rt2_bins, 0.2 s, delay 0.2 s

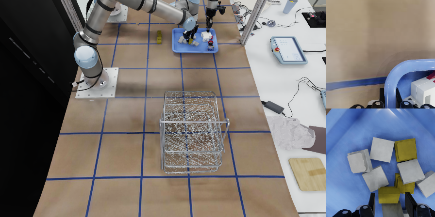R 624 0 40, 5 0 -100, 74 67 4, 45. L 775 122 20, -1 -26 -96, -2 -96 26, 16. Camera 430 -1127 988, 0 49 -87, 100 0 -1

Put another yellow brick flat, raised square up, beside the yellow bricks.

0 128 128 128 128 128 128 204 128 128 128 128 128 128 254
